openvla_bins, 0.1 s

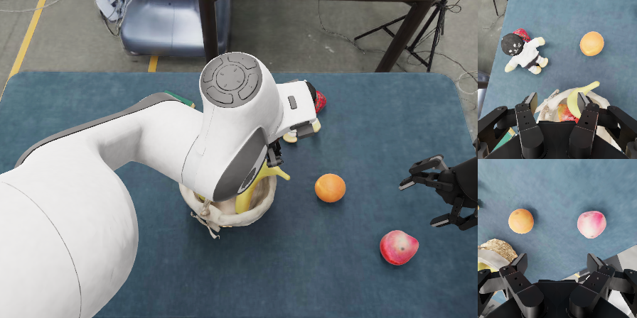R 362 91 671, -41 44 80, 63 77 -11, 85. L 66 -40 680, 23 14 96, 24 95 -20, 58. Camera 859, -1 -41 -91

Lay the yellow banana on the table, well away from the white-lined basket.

125 117 123 124 124 143 255 126 136 137 128 128 127 174
